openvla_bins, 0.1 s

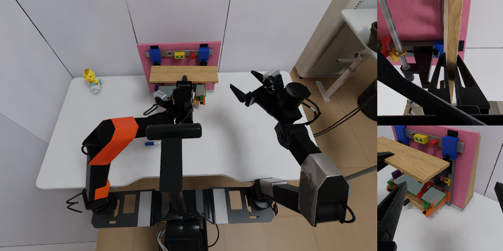R 185 -155 662, -58 -69 44, 81 -51 28, 97. L -16 -175 725, 0 -84 55, 2 -55 -84, 8. Camera 806, -1 -49 -87

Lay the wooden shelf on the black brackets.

128 128 128 128 128 128 245 126 124 133 127 127 128 0
